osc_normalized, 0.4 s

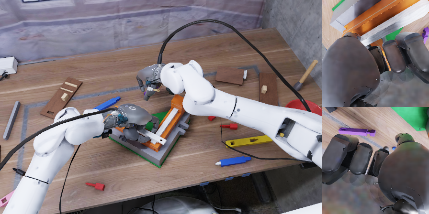R 611 25 141, 0 13 -99, -100 1 0, 25, tips -31 -140 247, -30 -176 249, -8 -135 151, 11 -139 143, 32 -146 135. L 452 33 115, -21 -28 -94, 77 -64 2, 15, tips -19 155 237, -19 177 238, 0 141 147, 18 145 139, 35 150 128. Camera 48 86 883, 55 -12 -83, -21 -98 0

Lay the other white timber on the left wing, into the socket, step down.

[0.000, 0.000, 0.000, 0.000, 0.000, 0.000, 0.48, 0.000, 0.000, 0.000, 0.000, 0.000, 0.000, 0.000, 0.000, 0.000, 0.000, 0.000, 0.000, 0.000, 0.000, 0.000, 0.057, 0.063, -0.009, 0.011, -0.012, -0.006, 1.00, 0.000, 0.000, 0.000, 0.000, 0.000, 0.000, 0.000, 0.000, 0.000, 0.000, 0.000, 0.000, 0.000, 0.000, 0.000]
